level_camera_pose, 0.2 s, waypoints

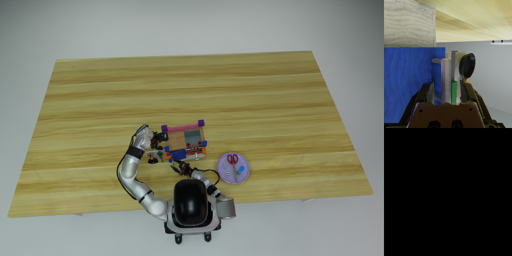R -116 1190 389, -84 18 51, -51 0 -86, 31. L -168 1025 437, 36 93 6, -17 0 99, 38. Camera 1299, -1 89 46, 100 1 0
R471797347416518551449500414031 L458756359536593506483500599038

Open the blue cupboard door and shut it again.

R476795344416516552448504415032 L450759361541590516476493597039
